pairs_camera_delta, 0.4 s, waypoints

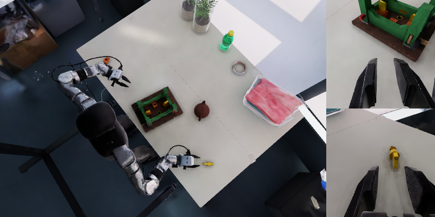R 186 284 1187, 95 13 29, -6 97 -24, 35. L -195 -135 1233, 81 45 38, -38 89 -23, 23. Camera 1257, -1 -26 -97

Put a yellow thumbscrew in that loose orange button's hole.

R: position x=+4 y=+12 z=+7 rotation rx=-1.3 ry=-0.5 rz=+1.5 grip=+1 | L: position x=+0 y=+0 z=+0 grip=+1
